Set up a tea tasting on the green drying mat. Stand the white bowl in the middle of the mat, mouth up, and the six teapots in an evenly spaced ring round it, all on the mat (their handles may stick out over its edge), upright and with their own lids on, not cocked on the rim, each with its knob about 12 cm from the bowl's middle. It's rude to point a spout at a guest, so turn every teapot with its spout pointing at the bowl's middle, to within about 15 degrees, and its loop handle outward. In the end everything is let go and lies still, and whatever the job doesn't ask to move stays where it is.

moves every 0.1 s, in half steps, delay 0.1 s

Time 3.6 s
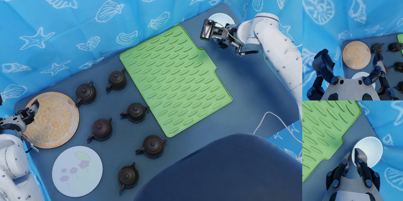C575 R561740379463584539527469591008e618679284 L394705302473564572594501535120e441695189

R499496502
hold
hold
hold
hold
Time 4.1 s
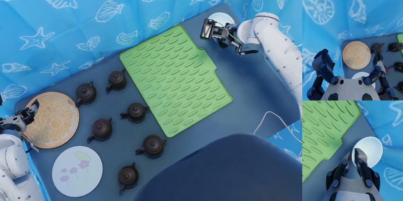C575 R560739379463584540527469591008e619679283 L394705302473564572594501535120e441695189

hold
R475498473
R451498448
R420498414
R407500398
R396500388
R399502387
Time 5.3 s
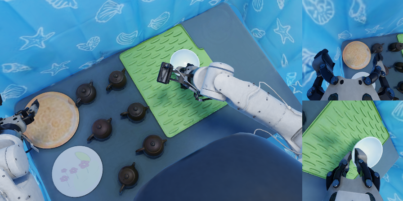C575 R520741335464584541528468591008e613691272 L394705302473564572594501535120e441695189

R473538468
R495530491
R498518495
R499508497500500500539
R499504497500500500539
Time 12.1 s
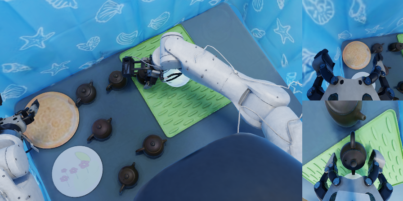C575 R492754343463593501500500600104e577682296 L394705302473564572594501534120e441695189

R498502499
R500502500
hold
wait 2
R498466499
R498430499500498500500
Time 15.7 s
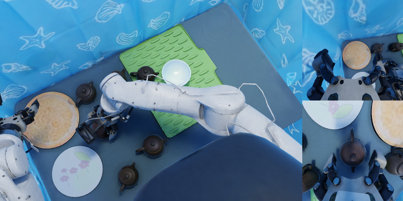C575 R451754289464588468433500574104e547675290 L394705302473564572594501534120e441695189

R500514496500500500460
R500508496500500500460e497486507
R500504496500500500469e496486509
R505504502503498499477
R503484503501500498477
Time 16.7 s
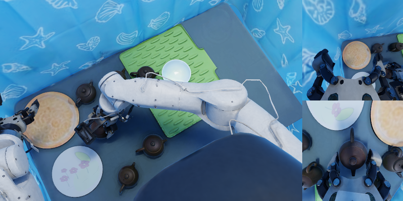C575 R451747288464588468433500575085e548672294 L394705302473564572594501534120e441695189

hold
hold
R496496498
R496496498
R496498498
hold
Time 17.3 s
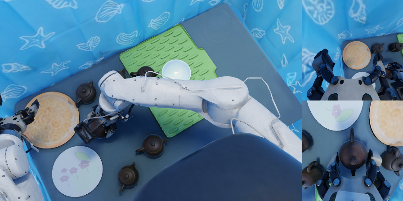C575 R452747289465588468433500574085e549671295 L394705302473564572594501534120e441695189

hold
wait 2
R505466509500510500490
R512434518500520500490
R535420555502534501490
R559426585502546501490
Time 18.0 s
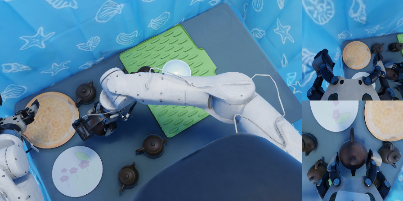C575 R454737293461588474445500583085e557669299 L394705302473564572594501534120e441695189

R575448608502556501490
R578466611499560502490
R579484607499564502490
R578494605500566500490
R578498600498566499490e566518490
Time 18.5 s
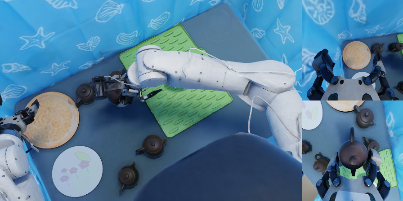C575 R472729322452588500499500600085e578669304 L394705302473564572594501534120e441695189

R578498600498566499490e556520488
R576502599500568500490
R577504602500568500490
R578512605500564500490
R582520611500564500490
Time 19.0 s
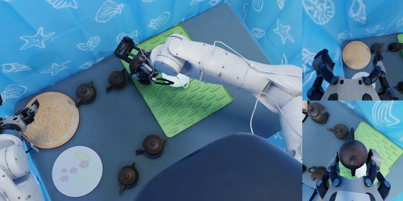C575 R491729349461588527557500582085e588672302 L394705302473564572594501534120e441695189

R582542606500560500490
R576560599500554500490
R555584564499542497490e474538480
R530598535498530499490e463546475
R510586507496516500490
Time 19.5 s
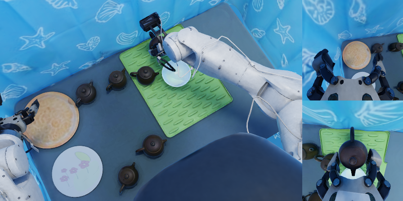C575 R506745370475587542586500551085e587676300 L394705302473564572594501534120e441695189

R507564499498506499490
R501532498
R503518497
R502508501500500500521
R502506501500500500521
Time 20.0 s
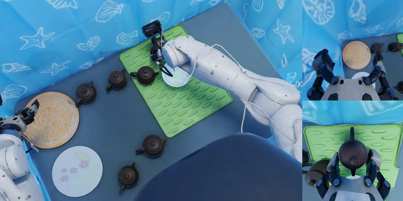C575 R506754370476588542587500549087e583680297 L394705302473564572594501534120e441695189

R503504499498500499517
R503504499
hold
hold
hold
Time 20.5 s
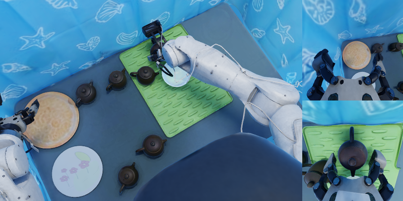C575 R507754370476588541587500549104e584679298 L394705302473564572594501534120e441695189

R501468498
R501434498
R482400496504474500500
R471390487505450498500
R448418468507436494500
R428450455509428495500
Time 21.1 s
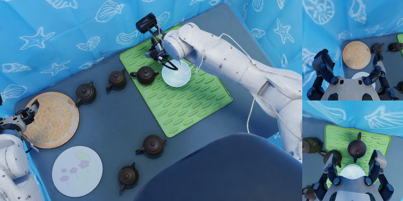C575 R500734366466588534568498573104e587674301 L394705302473564572594501534120e441695189

R418486444508424497500
R420504445508424497500e456500505
R420518443508424497500e443502501
R416520443507424499500
R414522442507428499500
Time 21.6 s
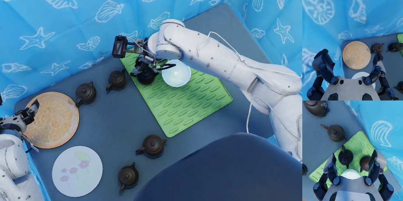C575 R479734349452587509502491600104e577671303 L394705302473564572594501534120e441695189

R410522441507432499500
R429518453504454500500
R450512469503476499500
R480508487503490499500
R493504495
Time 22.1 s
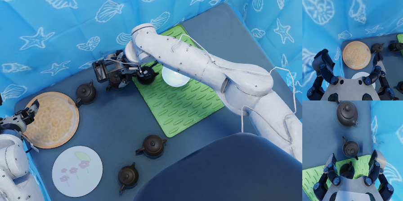C575 R463738338450587494466487593104e561668302 L394705302473564572594501534120e441695189

R501502503
hold
hold
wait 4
R504520500502500496500
R506540501503502493500
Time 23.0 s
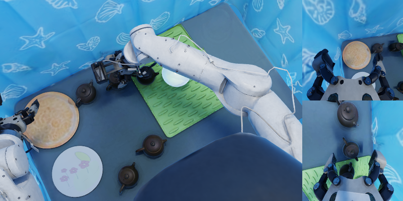C575 R464739339451587495466486593104e559668301 L394705302473564572594501534120e441695189

R507556499503502488500
R503560497503502488500
R502552496502502490500
R503546497501502492500
R503534499501502494500
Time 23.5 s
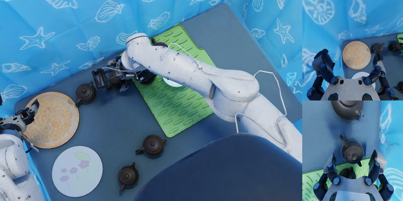C575 R464752339459591498466486593104e552669298 L394705302473564572594501534120e441695189

R503526499501502494500
R501514498502500496460
R501508498500500500460
R500504500500500500460
R502504501500500500475
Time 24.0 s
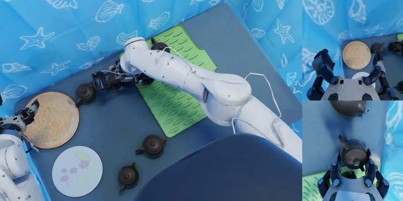C575 R464755338461592499466486593075e549669296 L394705302473564572594501534120e441695189

R504484502500500500475
R504466500500500500475
R499454502e527482523
R495454502e519478521
R502474505
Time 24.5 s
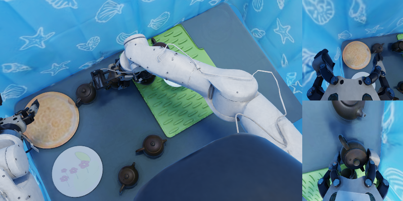C575 R464748338461592499466487593075e553668299 L394705302473564572594501534120e441695189

R501492503
hold
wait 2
R507470499500494500490
R515440496500486500490
R547430488501472503490
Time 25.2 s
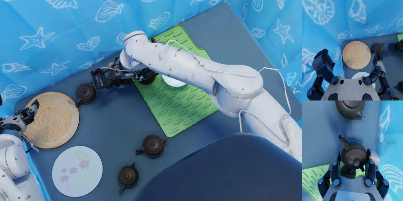C575 R467742337462592497461487591075e560665302 L394705302473564572594501534120e441695189

R580438478501464503490
R609466472502458501490
R616484466502450501490
R624498463500446500490e586386534
R634500470502442495490
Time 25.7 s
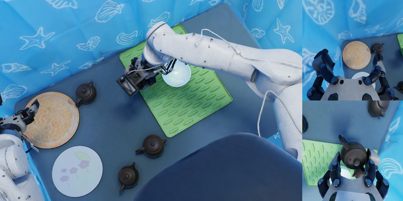C575 R491734328463591480428485568075e582655309 L394705302473564572594501534120e441695189

R641498473504440495490e563402510
R644496467502440496490e569430498
R639498463502442496490
R627498464501448498490
R609520465500456500490
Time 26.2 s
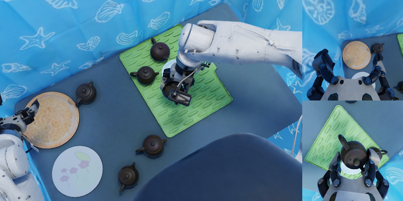C575 R525734319479592467403486521075e596638311 L394705302473564572594501534120e441695189

R601544470501464498490e525480493
R564570478499474497490e490502502
R533584490499482497490
R511570496499490497490
R509554495
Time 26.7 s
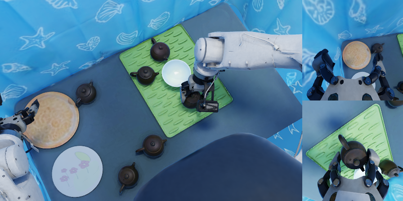C575 R539750316487592463401486500075e598637310 L394705302473564572594501534120e441695189

R501530498
R501516498
R497506501499500502530
R497504501499500502530
R497502501500500500524
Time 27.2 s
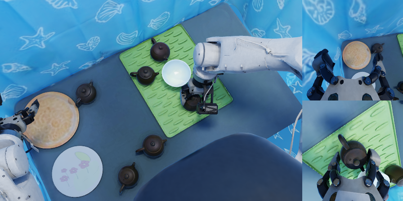C575 R539754316487592463401486500098e595640311 L394705302473564572594501534120e441695189

R498500499500500500506
hold
hold
R498466499
R500434500
R479412482503510499500
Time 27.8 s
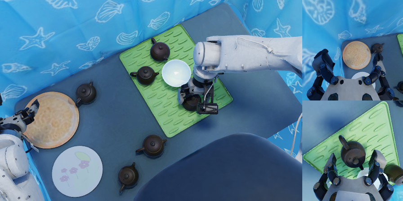C575 R539748315487592462401486500103e597639310 L394705302473564572594501534120e441695189

R462408461502520496500
R433434429500524500500
R416464413500528500500
R414490394497530497500e470514509
R414502394497532497500e445504515
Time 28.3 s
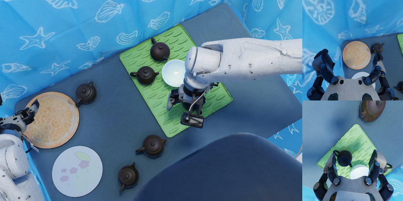C575 R522734298481592467404489526103e599636309 L394705302473564572594501534120e441695189

R417508391497534492500
R420512388495536491500
R417510391496534494500
R418510394496532494500
R416508393496530494500
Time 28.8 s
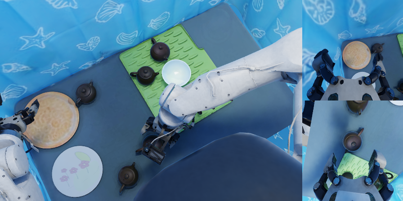C575 R500737273475593473419495558103e580640311 L394705302473564572594501534120e441695189

R416508393495530496500e407558487
R419508396496526498500e413566479
R421508397495522498500
R439506420496514498500
R456504446498508499500
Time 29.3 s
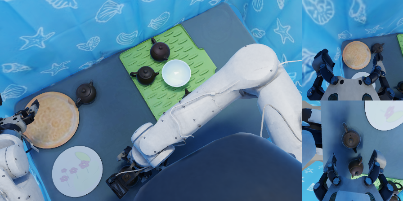C575 R479738249472593476434499575103e560651308 L394705302473564572594501534120e441695189

R481504474
R493500490e496514494
Re503510499
hold
hold
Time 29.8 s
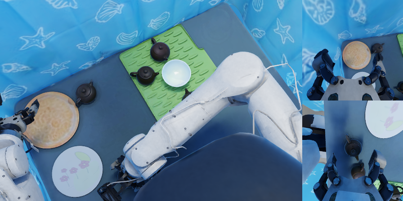C575 R477739245472593476435500576103e555655305 L394705302473564572594501534120e441695189

hold
R501522503
R502540501
R506556496
R502558495
R504552495
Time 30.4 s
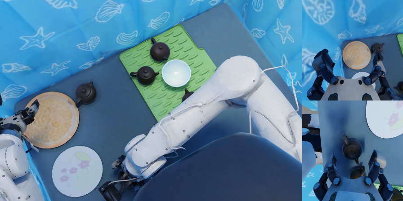C575 R477748246471593477436499576103e554658304 L394705302473564572594501534120e441695189

R503544497
R503532497
R503524497e503522493
R502516496500498500460e503518493
R502508496498498499460
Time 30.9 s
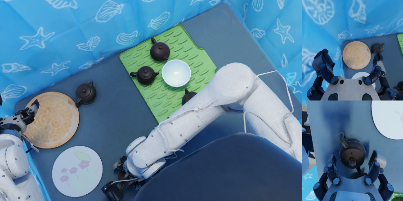C575 R477756245472593477435500576092e554663302 L394705302473564572594501534120e441695189

R498502499500500500462
R498502499500500500475
R500482500500500500474
R500462500500500500474
R496452498
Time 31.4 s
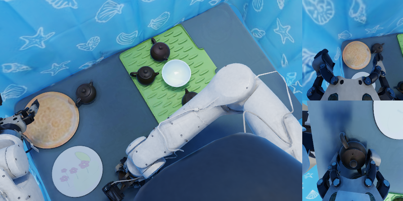C575 R478753245473593476435500576080e554663302 L394705302473564572594501534120e441695189

R496456498
R498474499
R497488501
R498498499
hold
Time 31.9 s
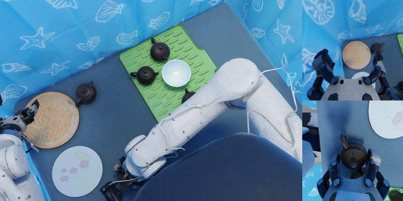C575 R477747245472593476435500576080e556657305 L394705302473564572594501534120e441695189

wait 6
R503466503500492500490
R508432508500484500490
R524412539501472503490
R543412565502464501490
R563446596504458502490e585454531
R574476609503452503490e593476522
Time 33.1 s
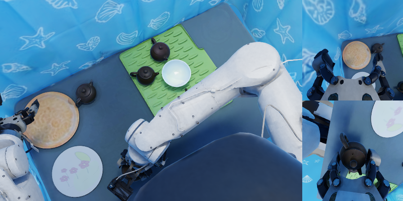C575 R487730255481593469415500552080e564647309 L394705302473564572594501534120e441695189

R583496613500450500490
R581498614500448500490
R582500615503444499490
R587500615503442499490e486364498
R606498630504426495490e479372493
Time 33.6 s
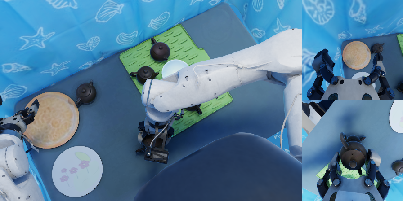C575 R504729278493592462401497511080e577637312 L394705302473564572594501534120e441695189

R628496655505414493490e478384486
R650494669505404489490e473396482
R673490682505394485490e475412482
R688490688506392481490e483434484
R685490685507398479490e493458490
